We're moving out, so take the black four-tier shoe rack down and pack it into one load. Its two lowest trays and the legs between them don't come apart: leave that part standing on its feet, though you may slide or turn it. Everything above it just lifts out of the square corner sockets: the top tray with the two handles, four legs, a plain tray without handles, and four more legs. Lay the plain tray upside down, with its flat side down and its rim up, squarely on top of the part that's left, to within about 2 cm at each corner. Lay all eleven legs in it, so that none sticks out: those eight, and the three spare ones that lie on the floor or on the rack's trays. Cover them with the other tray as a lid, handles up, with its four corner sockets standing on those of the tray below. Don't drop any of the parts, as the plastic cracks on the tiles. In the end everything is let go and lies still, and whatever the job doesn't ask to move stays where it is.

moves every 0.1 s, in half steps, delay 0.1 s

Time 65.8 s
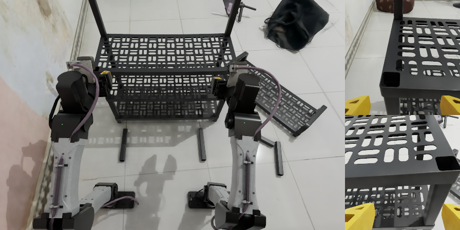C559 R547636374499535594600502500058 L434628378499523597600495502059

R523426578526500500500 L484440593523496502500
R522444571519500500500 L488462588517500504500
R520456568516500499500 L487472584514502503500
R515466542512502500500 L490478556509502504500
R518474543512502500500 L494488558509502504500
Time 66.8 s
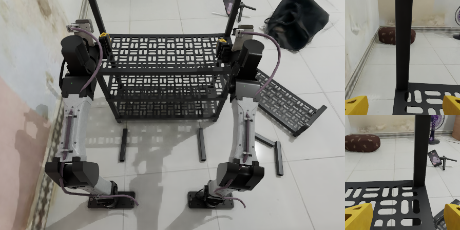C559 R551620404498512599600501502060 L430616411498505600600495502062

R527494575510500501500 L489504580509504506500
R528510582 L491518586503504505500
R528516582503500501500 L491522586502504506500
R526510571 L492514576503504505500
R522506569 L492508566
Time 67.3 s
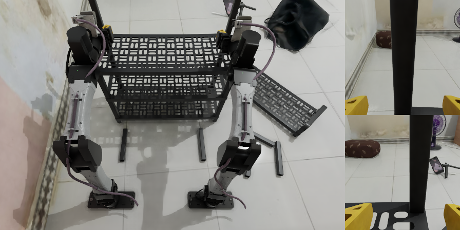C559 R554622420496508600600501504060 L429618427500502600600497500062

R517504565 L493504556500502504500
R515504554 L494504546
R511508547 L494508535
R509506540 L496510527
R509504532 L495512522
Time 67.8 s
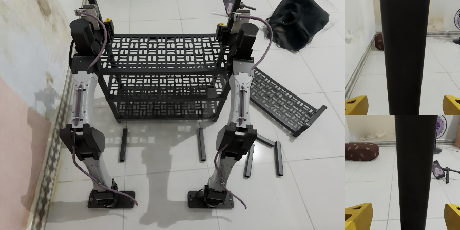C559 R555623433496506600600500504060 L428618436501501600600497499062

R507506526 L496512517
R507508522 L497514514
R504508514 L496514512
R504508510 L496514512
R503506505 L500514507498500501495
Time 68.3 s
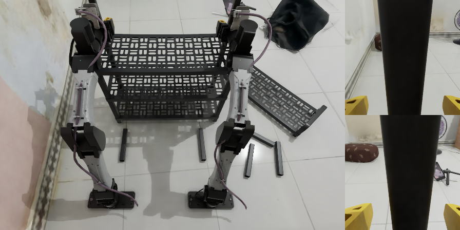C559 R556623437496506600600500504060 L428617437501500600600497499062

R505506504 L502514503498500501495
R506504501498504501495 L500514504497500502494
R505500497498504501495 L500514504497500502494
R503496493500504500494 L500514504498500501494
R503494493500504500494 L500514504498500501494
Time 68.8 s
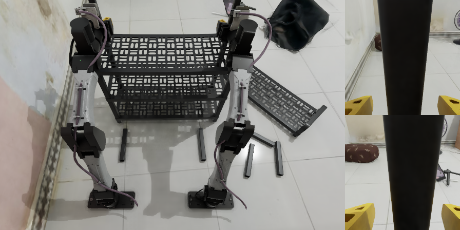C559 R556622437496505600600500504055 L428617437501500600600497499053

R505496492499504498494 L500514504497500502494
R506494494500504500494 L500514504497500502494
R506494494500504500494 L502514503498500501494
R507494493500504500494 L500514504
R507494493500504500494 L500514504
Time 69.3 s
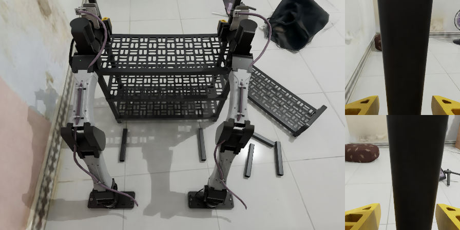C559 R555622437496505600600500504045 L428617437501500600600497499042

R507494493 L500514504
R506496494 L500514504
R507494493 L500514504
R506496494 L500514504
R506494494 L500514504
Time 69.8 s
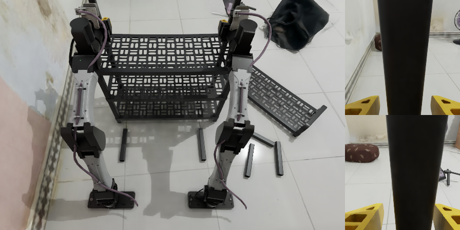C559 R555622437496505600600500504041 L428618437501500600600497499042

R506496494 L501510502
R506494494
R506496494
R506494494 L501494497
R506494494 L501494497
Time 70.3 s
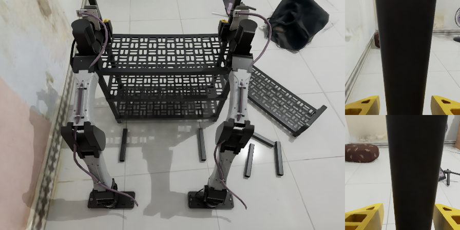C559 R555622437496505600600500504041 L428620438501502600600497499042

R506496494 L501494497
R506496494 L501494497
R506496494 L501494497
R506494494 L499494498
R506496494 L499496498
R505494492 L501494497
R503496493 L501496497
R503496493 L499496498
R503496493 L501496497
R503496493499502498495 L501496497500500500495
R503496493499502498495 L501496497500500500495
R503494493500502500494 L499496498500500500494
R503492493500502500494 L501496497500500500494
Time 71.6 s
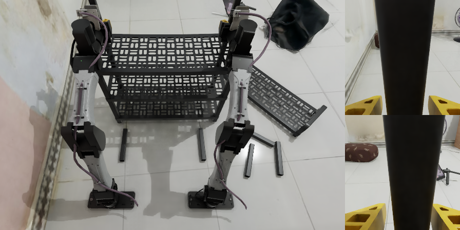C559 R556623437496506600600500504035 L428620438501502600600498499037

R503492493500502500494 L501496497500500500494
R503492493500502500494 L501496497500500500494
R503490493502502499494 L499496498500500500494
R503488493502502499494 L499496498500500500494
R503488493502502499494 L501496497500500500494
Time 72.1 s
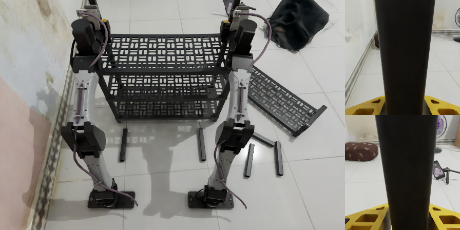C559 R556623437496507600600501504025 L428620438501502600600498499026

R503488493502502499494 L501496497500500500494
R501488494502502499494 L501496497500500500494
R500488493502500499495 L499496498500500500495
R500488493502500499495 L499496498500500500495
R497480495506498498507 L500484496504500500507
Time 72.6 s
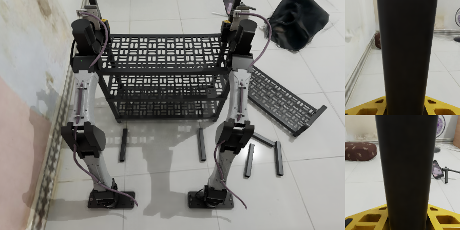C559 R556623437497507600600501503022 L428620438501502600600498499022

R494470494509498499500 L499472491507500500500
R493448485515498498500 L501450483512500500500
R493426478519498497500 L501426476519500500500
R492414472522498498500 L503404467524500501500
R491408468524498497500 L501392461526500500500
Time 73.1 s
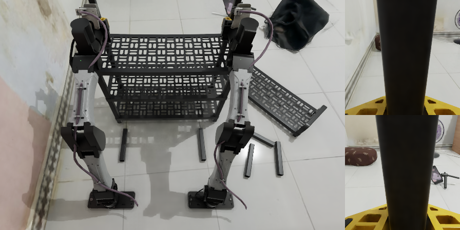C559 R556617435498501600600500502022 L428617437501499600600498499022

R490420454518498498500 L504384443526500500500
R488424444513498499500 L503380427526498500500
R486444421504498502500 L506418416512498497500
R484456401496498505500 L505442404504496495500
R483466388492498505500 L508464398497496495500
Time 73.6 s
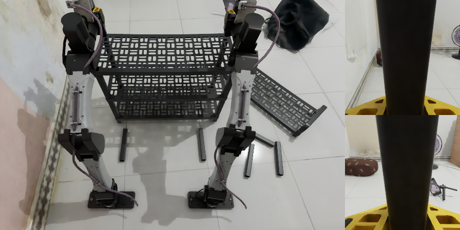C559 R555606427498496600600499502022 L429601427501489599600499499022

R485478394492500505500 L509480402494494494500
R486496407490500506500 L512492412493496493500
R485518417485502507500 L511506417490496492500
R486530421484502508500 L508516419487496491500
R487530420485504507500 L510518418487496491500
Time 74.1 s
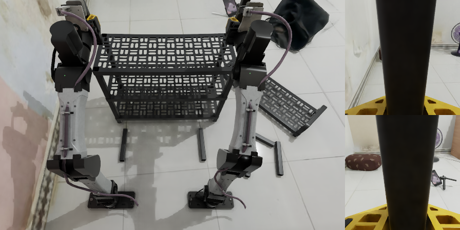C559 R551602405497502600600502503022 L431597407499493600600498501022

R493520445490504504500 L505510445493498493500
R493524445490504504500 L506518446491498494500
R491540442486504504500 L507536444487498494500
R488554432482504505500 L510548434482500495500
R492534450490504504500 L508526450490500495500
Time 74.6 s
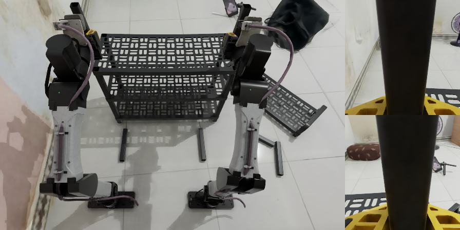C559 R548606391498510599600505501022 L432602393498502600600496502022

R493536452490504504500 L509528451490500495500
R493556452485504502500 L511546450485500495500
R492572446481504503500 L512566445481500496500
R496552460487504501500 L507544462488498496500
R496554464487504501500 L507544462486498497500
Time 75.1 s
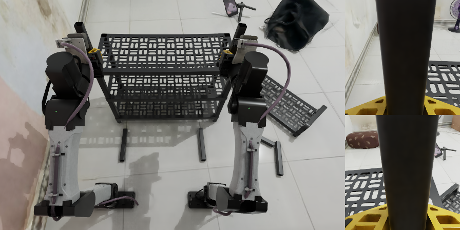C559 R546614379499518598600507500022 L435610381500511599600496500022

R495570465482504502500 L508558464481500496500
R493590462478504502500 L511576458476502496500
R496564474485504502500 L508552471485500495500
R497566476484502501500 L509554473485500495500
R495578477479502501500 L509566473481502496500
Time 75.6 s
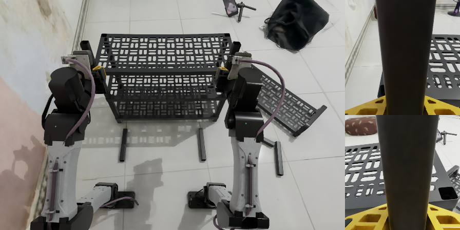C559 R543625371499527596600507499022 L437621373502521598600495499022

R491596475475502502500 L511584469475502497500
R494572483482502502500 L510560479482502497500
R495572484481502500500 L512560481482502497500
R493582485478502500500 L512570481479502497500
R491600482474500500500 L514588477475502497500
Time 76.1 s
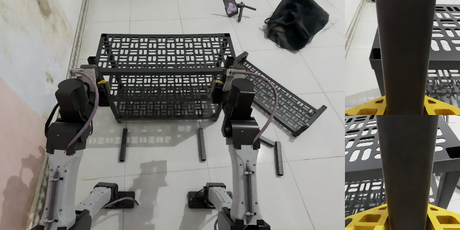C559 R541638366498538593600508499022 L439634367504534594600495497022

R495576489481500500500 L509564485482500497500
R495576489480500498500 L509564487480500498500
R490582488478500500500 L509572487477500498500
R488600484473498498500 L511590484473502498500
R494578490478500500500 L509566487479500497500
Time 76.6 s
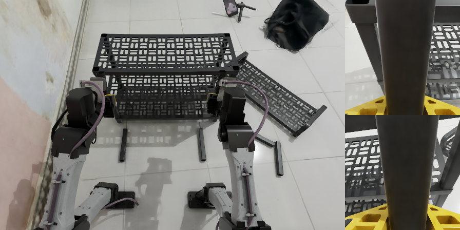C559 R539653363497550586600508500022 L442649363507547588600495495022

R495576489478500500500 L510566489479500497500
R491582486476500499500 L512572490476502496500
R488600484469498500500 L515590486472502497500
R492578488477500501500 L512568490479502497500
R492578488476500499500 L514568491476500496500
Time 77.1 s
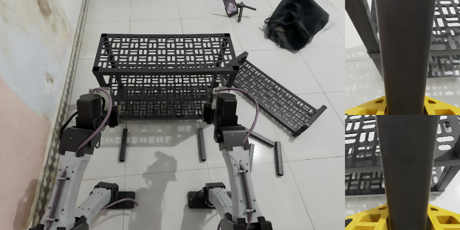C559 R536667360495563578600508500022 L443665360508560580600494494022

R490588488471498499500 L515576493473500496500
R488608484466496498500 L516594492467502497500
R492588488473498498500 L514580496472500497500
R489584483471498499500 L515578493472500497500
R487588480469496500500 L516582492469500496500
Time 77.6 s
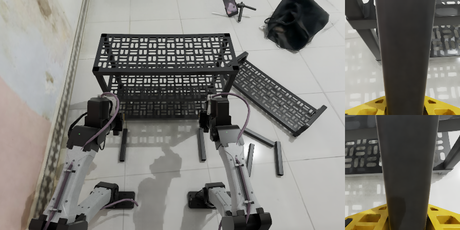C559 R534681358494574567600507501022 L445679358508571570600494495022

R485602476462496500500 L519598488463500498500
R485608472460496500500 L517606487460500497500
R481604470460496500500 L518604484460498497500
R482594469462496500500 L516594485462498496500
R483592466461496501500 L517592482462496496500
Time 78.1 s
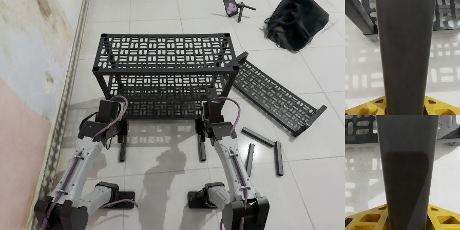C559 R532697354493587549600506502022 L447697356508585552600493495022

R484592463458496501500 L516594480460496497500
R485584465462498500500 L515584479463496498500
R485584465461498499500 L514586477460494500500
R485586462457498496500 L514588474458494501500
R487574465463498498500 L513574475464494499500
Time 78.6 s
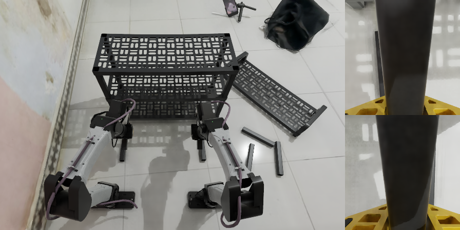C559 R529711349494596528600505503022 L449714353507595532600493498022

R489568471462500496500 L512574474461494501500
R487566480462500493500 L514574474459492502500
R486574485461500491500 L514584474459492502500
R488568496469500492500 L515580479463492502500
R494566494480500494500 L511570484477494501500
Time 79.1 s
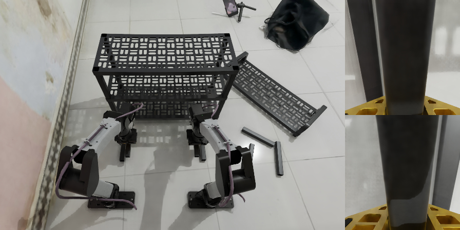C559 R527726344499600501600501503022 L450730347504600506600496502022

R499564491487500494500 L510566489486496500500
R502554489491500496500 L507550489490496499500
R507556477488500496500 L506548487490496499500
R508554479491500496500 L504548488491496501500
R506546480493500497500 L503540486491496501500
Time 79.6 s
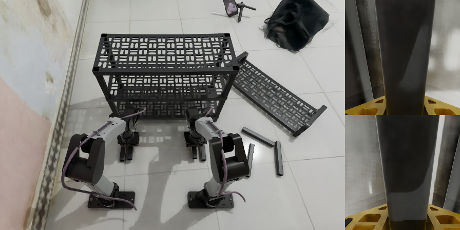C559 R526735345500600495600500503022 L451740347504600501600496503022

R508538479492500495500 L504534483491496501500
R507534481493500497500 L504528488493496500500
R507530481493500497500 L504524488493498500500
R507528481492500495500 L501522487493498500500
R508528479492500495500 L501520487493498500500
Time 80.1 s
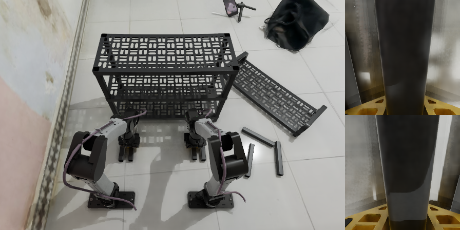C559 R526738344500600495600500503022 L451743347504600500600496504022

R507528481492500495500 L503522486493498500500
R505514490494502499500 L500508493496496500500
R503498498498502501500 L497494499498496501500
R503500498 L497496499
L498496501
L499496503
L501496502
L501496502
L501496502
L501496502
L501496502
L499496503
L500496504
L502496506
L502496506
L502496506
R502500499500500500514 L502496506500500500514
R502500499500500500508 L500498504500500500508
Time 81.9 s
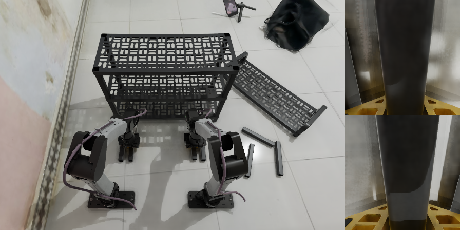C559 R526738344500600495600500503025 L451742347504600500600496504025

L501500502
hold
hold
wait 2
R499488503 L503488508503500501500
R498474508503500501500 L502474515506500498500
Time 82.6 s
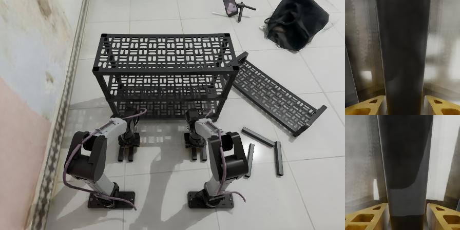C559 R526738344500600495600500503031 L452742347504600500600496505031

R497452514506500501500 L505454518508500497500
R494434520511500502500 L504438517508500497500
R492416521512502504500 L501424513511500498500
R490410518513504506500 L500418512513500499500
R484406520517510513500 L494416513522500500500
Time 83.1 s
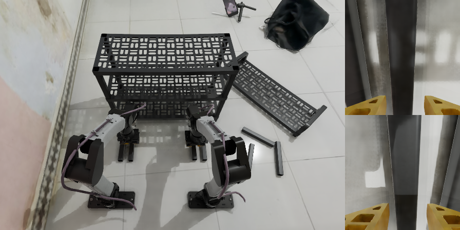C559 R526729344500600495600500503031 L452732348504600501600496505031

R479406518521516518500 L489414516529500501500
R474408519527524523508 L480422513535500504507
R471410518530528528508 L473432510539502506507
R469412518529532531508 L466442510540500508508
R467414519529532534505 L461452510541500509500
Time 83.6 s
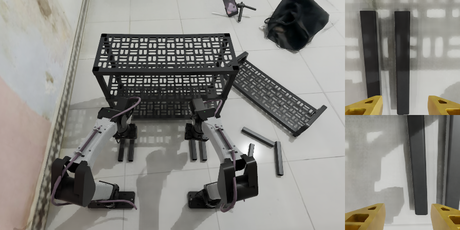C559 R522711346489599511599512493039 L451714351506597522600493504038

R464420518529532534507 L459460510540500510506
R462422519530530536505 L458460512541500512500
R460424516528530537507 L459458517541500512506
R460430511524528537505 L460460519541500512500
R459438510521528537507 L461462520541498512506
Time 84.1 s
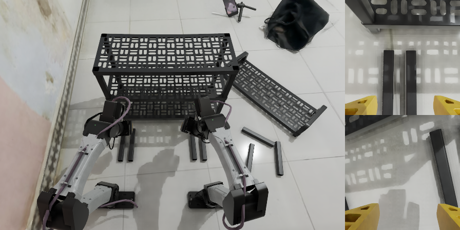C559 R518695350474590535591535479049 L446700357505584554600492503047

R459444507520528535505 L461464520539498513500
R464450506519530533507 L461464520538498511506
R471456507518532531505 L461464520538498511500
R472458508518532531508 L464464518538498511507
R474456512517534530506 L469464518537500510505
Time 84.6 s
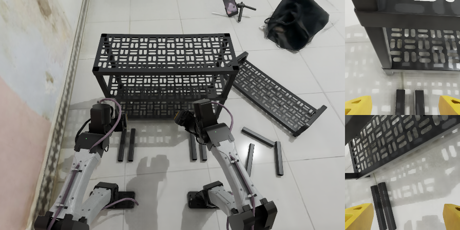C559 R511680353462573556576560475060 L439685365502561579600493503057

R473450513518534531509 L472466515537502510505
R473446517519536530507 L475468516536504508500
R476444518520536532510 L478470514536504508500
R480442520520538532507 L481472515536504508500
R483440522520538532508 L484478515536506508500
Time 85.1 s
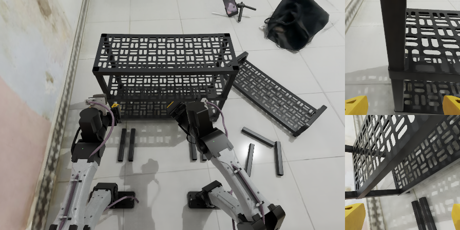C559 R503665356458552574556579476075 L433670370498531595600495504062

R483438522522540531506 L484484515534506509500
R486434526523540533505 L488500522526506507500
R485432529523542533500 L494512528520508506500
R487432532520542532500 L496520545512508504500
R488426529521542534500 L496526557505506504500
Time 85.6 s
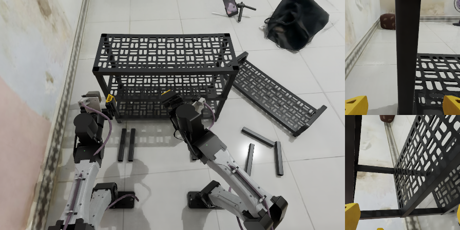C559 R498650360464529589533593483083 L429659375499502600600497501062

R492420531525544536500 L499514565502504503500
R494424532525544536500 L499494565504502502500
R498444542520542532500 L499478550507502503500
R500458548517540527500 L499472536508502505500
R504472562513532520500 L500484519505502504500
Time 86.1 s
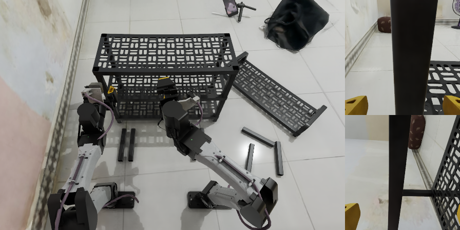C559 R495637368481507598509599494083 L429661387500501600600497500062

R505480568509524514500 L502490511
R507484555505516508500 L503490505
R505484549504510507500 L503488505
R499482543503506505500 L503488505
R495484541 L502492503
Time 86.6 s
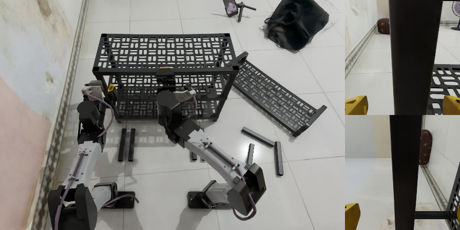C559 R496636379493502600502600498083 L429660388500500600600497500062

R491488534 L502492503
R491488527 L503500501501500502495
R490486521505496504500 L503506501499500503495
R492484517505496504500 L502512499498500501494
R492486517 L501518497497500502494
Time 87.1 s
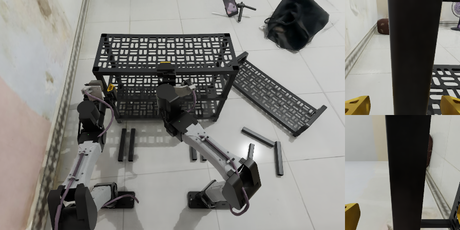C559 R496636384495502600502600498083 L429660388501500600600497499058

R491488515 L501516497497500502494
R490488511 L501516497497498502494
R491488508 L501516497497498502494
R493486507 L501516497497500502494
R494490502501500502500 L501516497497500502494
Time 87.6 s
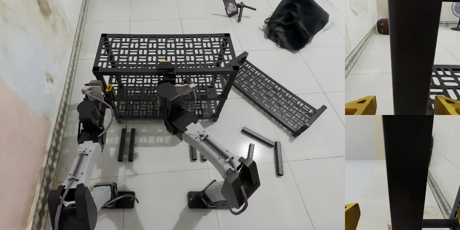C559 R496636385494502600502600498083 L429660388501500600600497499047

R494494499 L501516497497500502495
R494494499 L501516497
R494494499 L501516497
R494494499 L501516497
R494494499 L501516497
R494494499 L501516497
R493494500 L501516497
R494494499 L501516497
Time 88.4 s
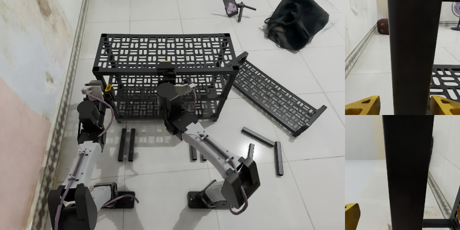C559 R496636385494502600502600498083 L429660388501500600600497499041

R496494500 L501512497
R496494500 L502510499
R496494500 L502508499
R496494500 L502508499
R497494499 L502508499
R498494501 L502508499
R498494501 L502508499
R498494501 L502508499
R498494501 L502506499
R498494501 L502504499
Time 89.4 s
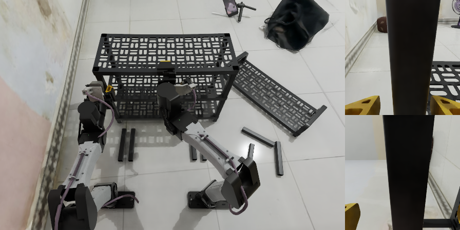C559 R496636385494502600501600498083 L429662388501501600600498499041

hold
hold
R498504501
hold
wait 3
R500502500499502498460
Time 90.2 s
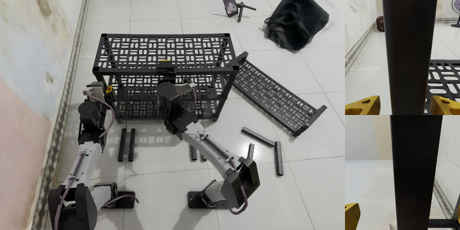C559 R496635385494502600501600498083 L429662388501502600600498499041

R500502500499502498460
R500500500500500500460
R499500498500500500460
R499498498500500500467
R499510498498500497483
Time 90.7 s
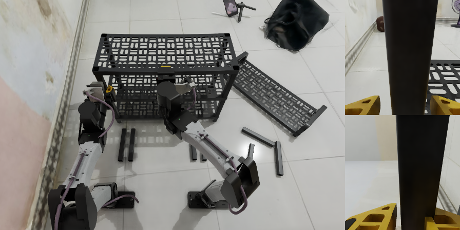C559 R496634385494500600500600500018 L429662388501502600600498499041

R499510498498500497483
R499512498498500497483
R503482493503500501490
R508452490509498506490
R508442490510498505490
R508434490512498504490
R508434490512498504490
R506442491512500504490
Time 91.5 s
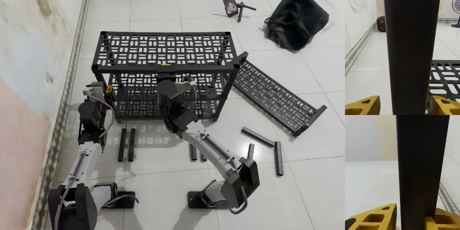C559 R496630385494499600499600501018 L429662388501502600600498499041

R506454491511498502490
R505462492508498502490
R506464491508498502490
R506464491508498502490
R503474493506498501490
R502480496504498500490
R502486496
R501490497503498498490
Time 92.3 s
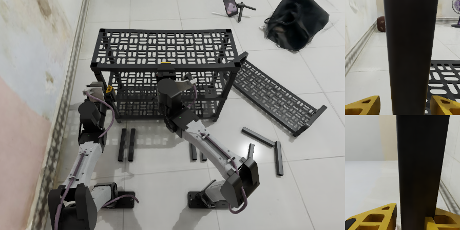C559 R496629385494498600499600502018 L429662388501501600600498499041

R501494497501498497490
R501500497
R501502497501498497490
R501498497
R502496496
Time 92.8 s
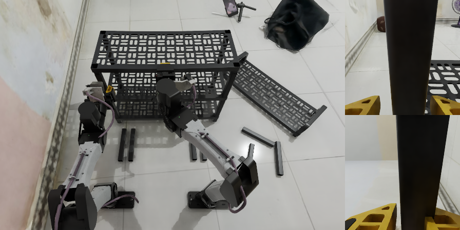C559 R495630386494500600501600500018 L429662388501501600600498499041

R502496496
R502496496
R502496496
R502496496
R502496496
R502494496
R502496496
R504496495
R504496495
R504494495
R504492495
R504492495
R504492495
R504492495
R501492494
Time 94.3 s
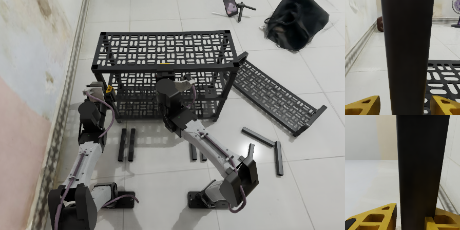C559 R495631386494500600502600500018 L429662388501501600600498499041

R501492494
R504492495
R504492495
R506474494505500504490 L500500500500500500460
R509456492510500508490 L500500500500500500460
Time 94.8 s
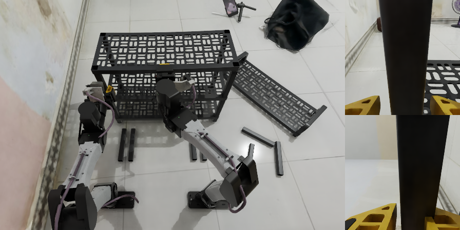C559 R495631386494500600502600500018 L429662388501501600600498499032

R511432488513500513490 L497500499500500500479
R514410484515500516490 L497500499500500500479
R517386482515500516490 L497500499500500500479
R518372479515500516490
R517372478510500512490
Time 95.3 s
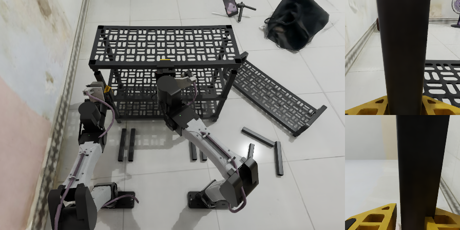C559 R496623385494496600499600504018 L429662388501501600600498499022

R516376476508502509490
R511408484505502508490
R508418483503502505490
R506424480497502499490
R504438483
